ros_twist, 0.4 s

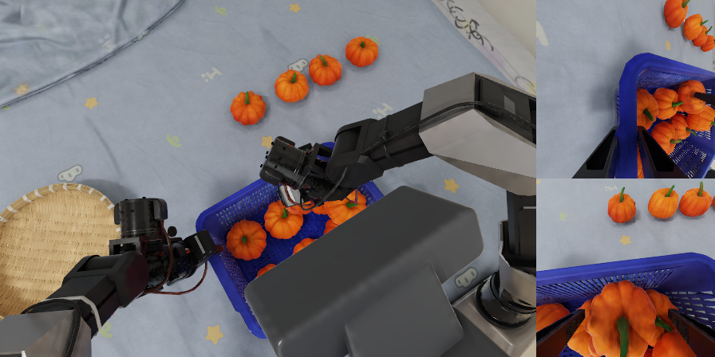R 337 -140 101, 30 -5 -95, -15 -99 0, 88. L 324 72 90, -3 -54 -84, -3 -84 54, 17. Camera 176 46 747, 31 -20 -93, -54 -84 0

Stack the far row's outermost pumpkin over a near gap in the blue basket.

right_twist: {linear: {x: 0.058, y: -0.102, z: 0.050}, angular: {x: -0.02, y: -0.10, z: -0.03}}
right_gripper: {position: 0.088}
left_twist: {linear: {x: 0.000, y: 0.000, z: 0.000}, angular: {x: 0.00, y: 0.00, z: 0.00}}
left_gripper: {position: 0.000}
